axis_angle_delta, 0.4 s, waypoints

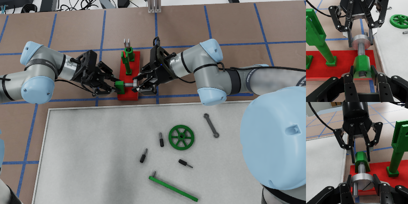R 573 78 69, -3 83 -56, 99 -5 -14, 46. L 575 147 59, -3 -74 -67, -100 5 0, 38. Camera 176 -4 792, 41 2 -91, -2 -100 -4

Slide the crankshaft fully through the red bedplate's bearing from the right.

right position: 0.0 0.6 0.1; rotation: 0.64 0.77 0.04 0.3; gripper: 0.6
left position: 0.0 0.0 0.0; gripper: 0.0
